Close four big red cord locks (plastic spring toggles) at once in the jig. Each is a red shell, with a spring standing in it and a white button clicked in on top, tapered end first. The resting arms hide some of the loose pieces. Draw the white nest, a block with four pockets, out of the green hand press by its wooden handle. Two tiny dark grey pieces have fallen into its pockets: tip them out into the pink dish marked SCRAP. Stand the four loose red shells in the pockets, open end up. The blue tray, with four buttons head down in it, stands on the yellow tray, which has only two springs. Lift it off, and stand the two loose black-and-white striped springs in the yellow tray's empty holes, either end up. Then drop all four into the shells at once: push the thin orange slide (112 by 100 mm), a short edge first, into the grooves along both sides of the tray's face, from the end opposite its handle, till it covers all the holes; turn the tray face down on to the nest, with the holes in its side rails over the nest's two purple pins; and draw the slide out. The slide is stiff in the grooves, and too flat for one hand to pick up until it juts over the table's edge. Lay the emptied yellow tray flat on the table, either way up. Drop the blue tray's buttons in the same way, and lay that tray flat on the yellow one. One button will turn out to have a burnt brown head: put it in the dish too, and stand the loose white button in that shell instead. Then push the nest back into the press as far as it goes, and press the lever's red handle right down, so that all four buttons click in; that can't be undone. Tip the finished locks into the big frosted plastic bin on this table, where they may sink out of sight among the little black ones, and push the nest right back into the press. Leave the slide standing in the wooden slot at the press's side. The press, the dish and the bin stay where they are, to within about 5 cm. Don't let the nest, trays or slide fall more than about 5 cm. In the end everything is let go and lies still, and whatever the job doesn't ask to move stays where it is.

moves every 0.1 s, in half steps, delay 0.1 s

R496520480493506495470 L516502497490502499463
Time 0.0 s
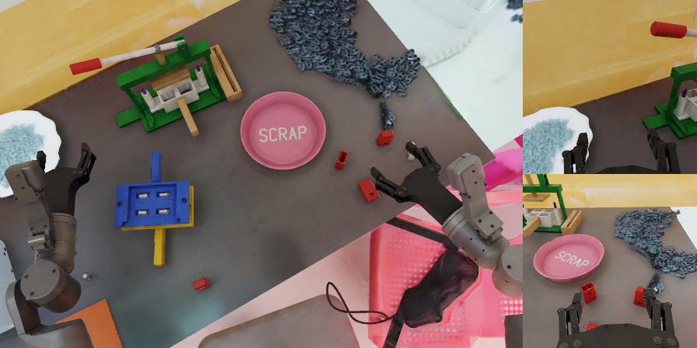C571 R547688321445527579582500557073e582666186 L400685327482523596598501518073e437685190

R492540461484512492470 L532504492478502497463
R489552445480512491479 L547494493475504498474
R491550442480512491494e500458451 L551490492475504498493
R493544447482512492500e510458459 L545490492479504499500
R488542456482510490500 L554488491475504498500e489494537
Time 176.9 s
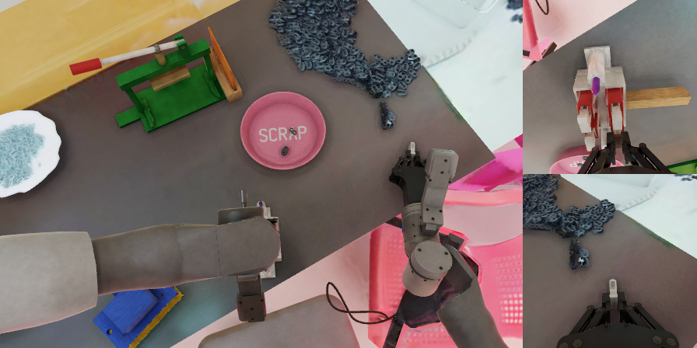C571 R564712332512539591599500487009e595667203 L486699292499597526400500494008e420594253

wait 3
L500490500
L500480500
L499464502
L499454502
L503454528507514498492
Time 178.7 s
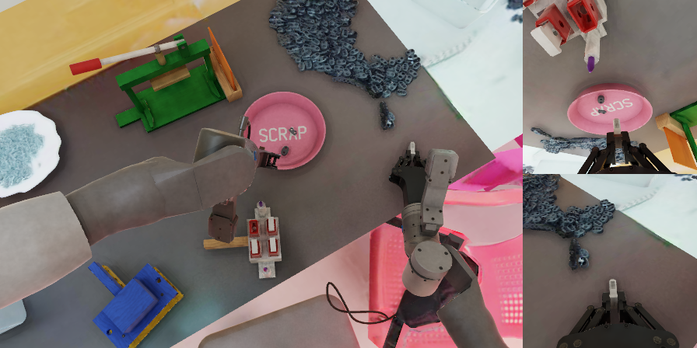C571 R564712332512539591599500487009e595667203 L491690326517591539406502535008e421599254

L503536565507520498492e514552515
L504544561510522497492e512560513
L505548553508518496492
L503554533505514498492
L499564521504512499492
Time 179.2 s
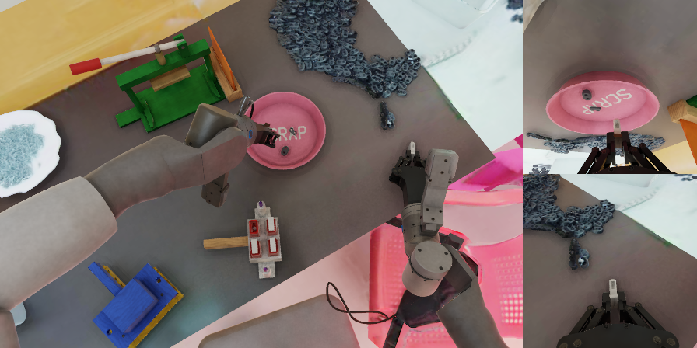C571 R564712332512539591599500487009e595667203 L492698340525587542414501551008e425608257

L497556508500506500492
L497540501e500540500
L497518501500500500516e494528498
L501508498499498497516
L499500502500500500513
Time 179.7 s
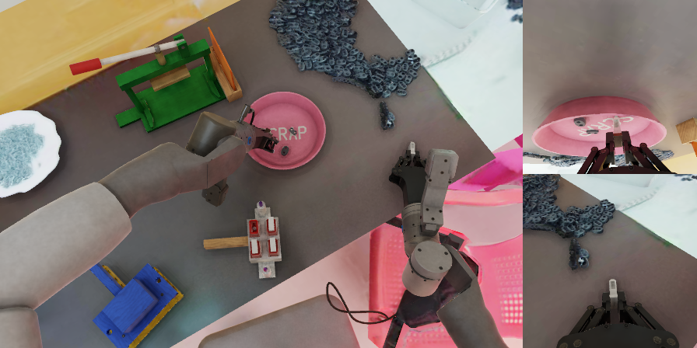C571 R564712332512539591599500487009e595667203 L492708341527587542416500554020e426616258

hold
hold
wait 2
L500476500
L500454500
L501424504
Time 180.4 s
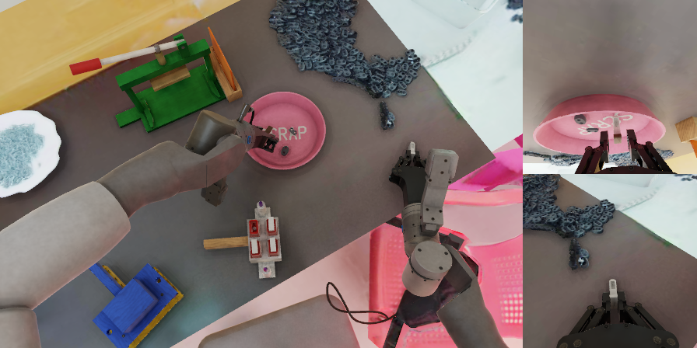C571 R564712332512539591599500487009e595667203 L492704341527587541416500554023e425614257

L499410502
L501418504e480472491
L501434504e484484492
L504466501
L502486501
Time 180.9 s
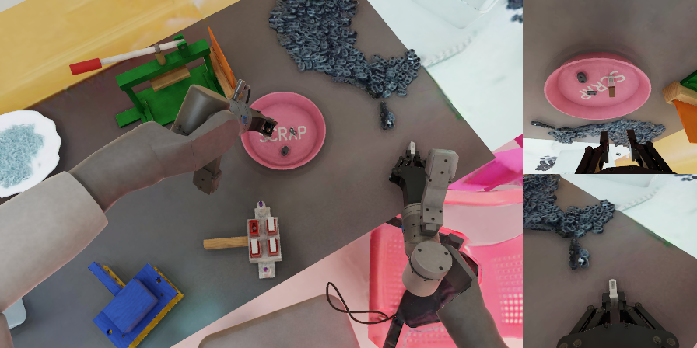C571 R564712332512539591599500487009e595667203 L492689341527587542416500554023e422608256

hold
hold
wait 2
R502478501501498498492 L495500490493492495513
R502456501503496499492 L488502479486484491513
R506444502513484500492 L484502473479478486509
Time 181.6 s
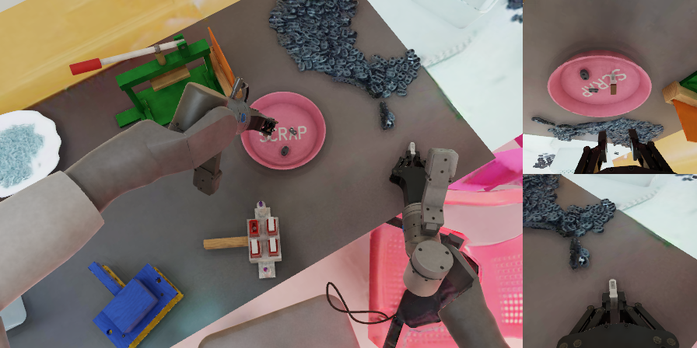C571 R564709332511540591599500488009e598664203 L491688340527588539413505549034e421608255

R508448503517470500492 L481504470476476485500
R514458496516466497492 L478504471476474485500
R510458495518464496492 L478504471476474485500
R508464494517464495492 L479504469476474485500
R508468494515466494492 L480504467475474487500
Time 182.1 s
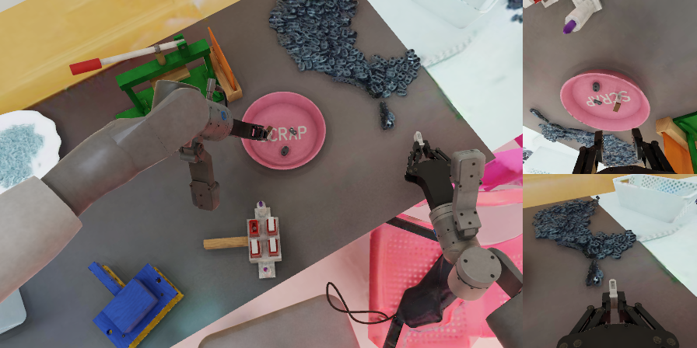C571 R564698332482526595598499519009e609653201 L486689331532591525407527524036e415609253

R504464495515464494492 L479504469475474487500
R502466494515464494492 L481504470476474485500
R500466494515464493492e521472512 L478506471476474485500
R496468492513464492492e518476517 L477506469476474485500
R496468494513464492492 L477506469475474487500
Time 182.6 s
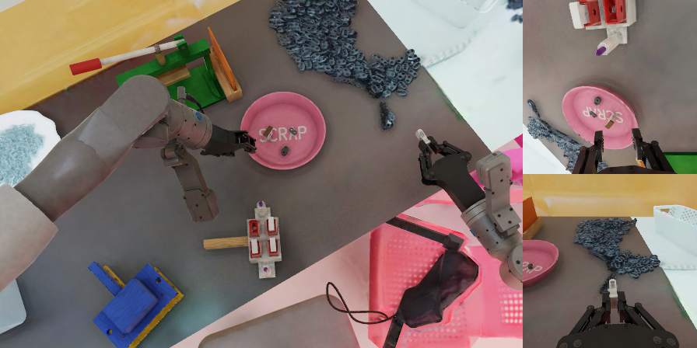C571 R563691330455517588588491547009e616644204 L482689324540591514409540497036e410610250

R494468494513464492492 L475508468475474487500
R490470492513464492492 L477508469475474487500e472518482
R486470491514464490492 L475508468475474487500e471520479
R484470490514462490492 L481504468476474485500
R484468492512462489492 L480506467476474485500
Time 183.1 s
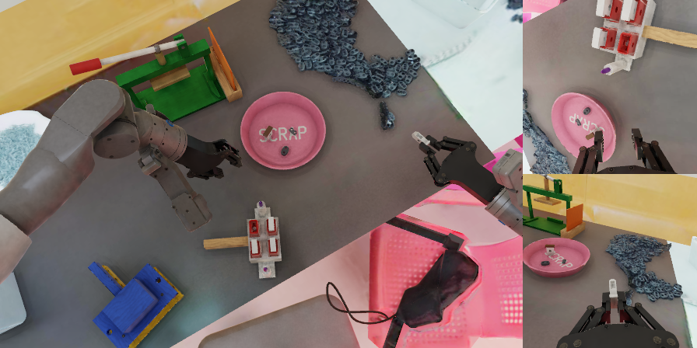C571 R560684326427513567564478574009e620638213 L476689315550587503420548463036e403613245

R483470494512464489492 L478506467476474485500
R479470493514464490492 L476508466473474486500
R476474490513464488492 L478508467473474486500
R475476487513462488492 L477508469476474485500
R473474486513462488492 L478508467476474485500
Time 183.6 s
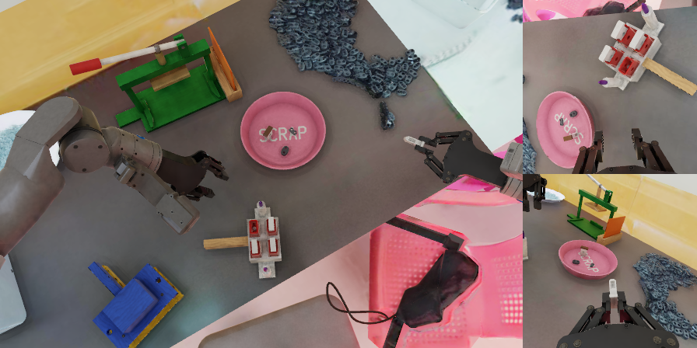C571 R554678323410516541534466588009e623633225 L471689307562579498439546436036e396615239

R472476488513464488492e501486551 L478508467473474486500
R470478488513464486492e499484551 L478508465473476486500
R469478487513464486492 L478508467473474486500
R467478484513464486492 L478508465473474486500
R467480484513464486492 L478508465474474485500
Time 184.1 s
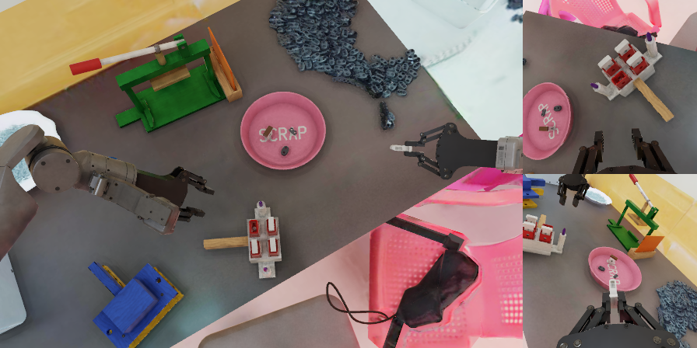C571 R547675319404526513501455589009e623628238 L466690300572569496462535414036e390618231

R465482484514464484492 L478508465474474485500
R465482484514464484492 L478510465473474486500
R464482483516464484492 L478508465475476487500
R460480488518466485492 L478508465475476487500
R456480487518466485492e481524536 L478506465473474486500
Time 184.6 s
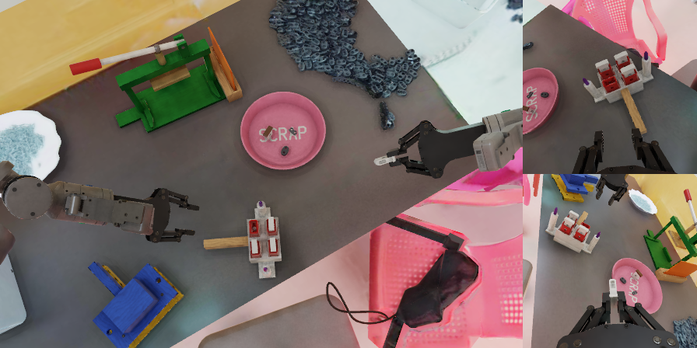C571 R540673313410541487466450579009e621626249 L460691292581558500487518402036e384620221

R455480484518466485492e479516541 L478506465474474485500
R457484483519466483492 L484508473481482489500
R453486482520466484492 L489508482487488494500
R451488483521466482492 L496504488491492497500
R456490480522468480492 L497504490492494497500
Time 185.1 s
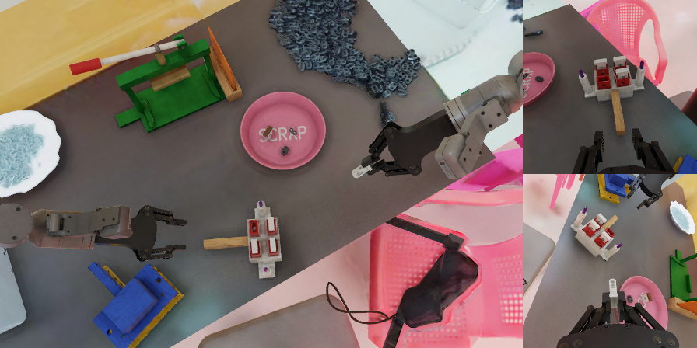C571 R529672309424558470438448558009e616629259 L457691287586551504503503400036e381621214

R456492480524470481492 L498502493495496496500
R454494480524470481492 L496504492495496496500
R450498479522470480492e474472546 L498504493
R450498479524470479492 L499504496
R450502479526472479492 L501504498
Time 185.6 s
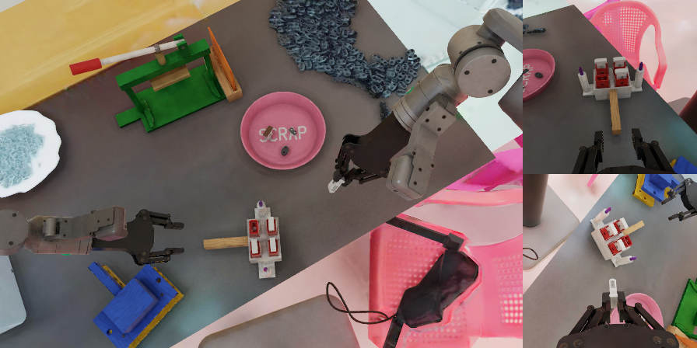C571 R519673304445577466417454531009e610623270 L456691286587549505506500400036e380622212

R448504478528474480492
R449508476528476480492
R447510475529476478492
R447514475529478478492 Le499490502
R447516475531480479492 Le499490502
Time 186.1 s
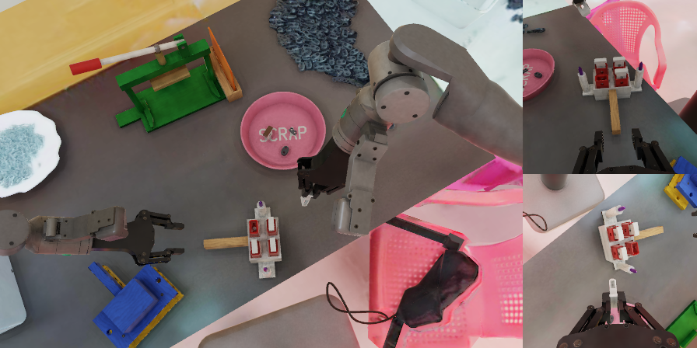C571 R507677299468592479405468506009e599620280 L457692285587549505506499400036e380622213

R447520475533484480492
R447524475533486480492
R449528476533490480492
R455528478532494481492e418458541
R470518483522494486492e440460528
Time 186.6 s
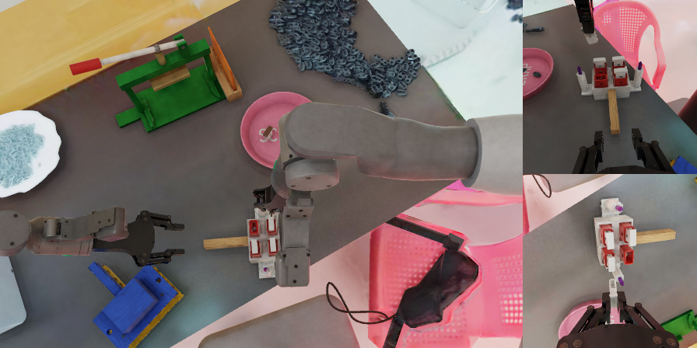C571 R494684295486599505401487494009e584614290 L456692286587549505506500400036e380621213

R476516490518496489492
R477516494518500491492
R479518486513498492492e446470515
R482514490511498493492e452460511
R491506497510498495492
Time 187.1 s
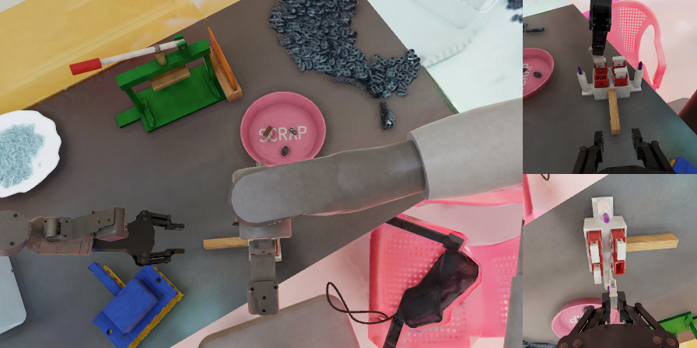C571 R489689293494598518400495493009e571608295 L456692286587549505506500400036e380621213

R492504497508498496492
R492506497505500498492
R491508495505500498492e466460501
R491508495506500496492e462450500
R494502504510498495492
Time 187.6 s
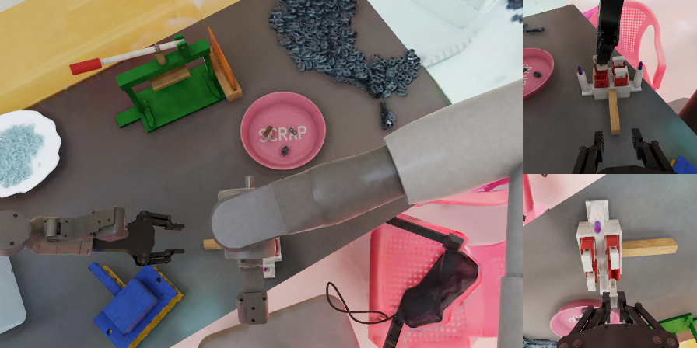C571 R487691292497597523400498494009e563602296 L456692286587549505506500400036e380621213

R492506499508500496492 Le499488502
R495504496e478478497 Le499488502
R497500497e489478496
R499496504
hold
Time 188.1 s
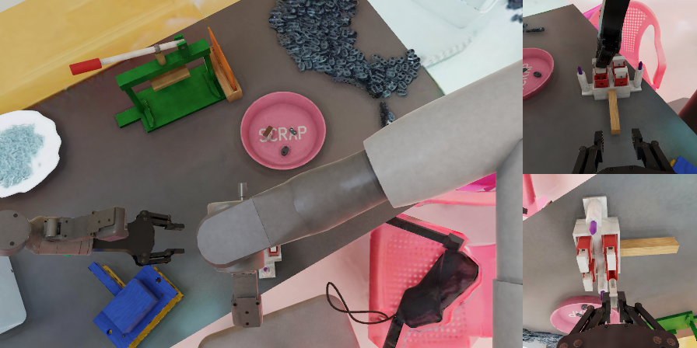C571 R486692293499597526400500495009e558597296 L456692286587549505506500400036e381620214

hold
hold
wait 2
R501508498503498499492
R500514500504498499492
R501512498e479474495
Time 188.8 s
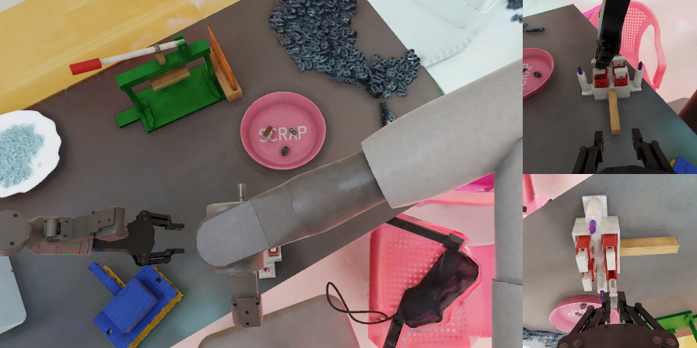C571 R486693293499596528400500494009e557597296 L456692286587549505506500400036e381620214

R501512498503498499492e477466494
R502510507
R504512501
R502514501e483482494
R500516500e479478495
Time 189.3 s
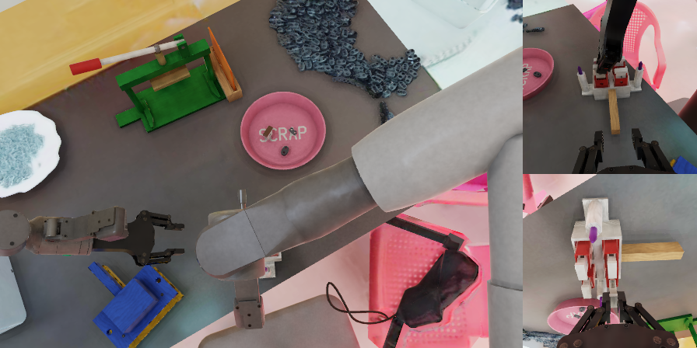C571 R486696292499596528400501493009e553593295 L456692286587549505506500400036e381620214

R502506507
R501502504
hold
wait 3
R500500500500500500514
R500500500500500500507
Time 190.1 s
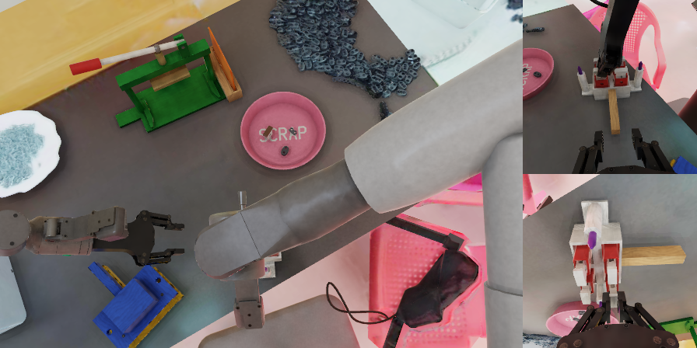C571 R486697293499596529400501493010e551591294 L456692286587549505506500400036e381620214

R500500500500500500505
hold
hold
hold
R500476500
R500452500
